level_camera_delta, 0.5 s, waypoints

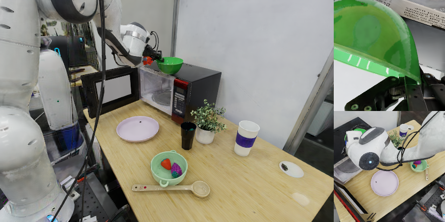R -29 241 1032, 64 51 57, -75 28 60, 7. Camera 598, 1 50 87, 100 -1 0

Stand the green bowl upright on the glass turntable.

R378493398500501494493
